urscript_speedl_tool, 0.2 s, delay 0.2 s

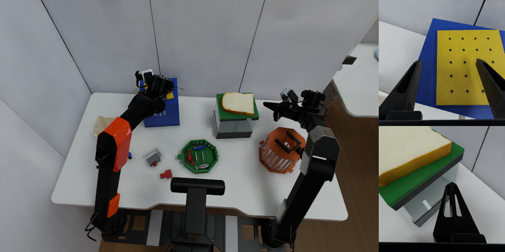R 331 756 611, -70 34 63, 67 0 75, 0. L -165 717 655, -27 50 82, 95 0 32, 70. Camera 933, 0 84 55, 100 0 0

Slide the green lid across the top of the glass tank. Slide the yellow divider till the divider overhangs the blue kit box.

speedl(in_tool([0.023, -0.088, 0.064, 0.03, -0.03, 0.03]), a=5) # right
rq_move(255) # right
speedl(in_tool([-0.020, 0.017, 0.091, -0.27, -0.01, -0.37]), a=5) # left
rq_move(66) # left
